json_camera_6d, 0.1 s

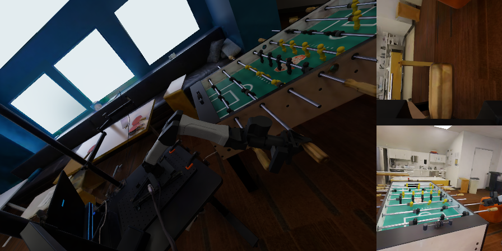R 423 62 540, 94 18 -27, 0 84 55, 28. Camera 613, -52 -69 -51
{"arm": {"position": [0.423, 0.062, 0.540], "rotation": [-0.327, 0.516, -0.791, -0.005, 0.837, 0.548], "gripper": 0.028}}

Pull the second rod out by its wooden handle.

{"arm": {"position": [0.433, 0.109, 0.483], "rotation": [-0.290, 0.529, -0.798, -0.014, 0.831, 0.556], "gripper": 0.000}}
